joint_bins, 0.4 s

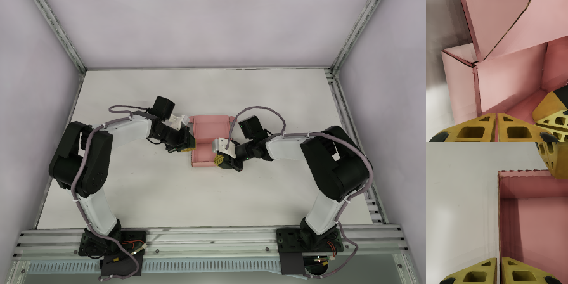R joints 29 103 46 -1 -44 -49, 262 -23 40, -2 80 -60, 100 1 -1, 1. L joints -23 107 63 -27 38 -30, 315 61 52, 1 -67 -75, -1 -75 67, 0. Camera -112 -5 852, 49 -1 -87, -2 -100 0

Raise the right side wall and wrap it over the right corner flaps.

128 128 128 128 128 128 0 128 130 124 135 128 126 0
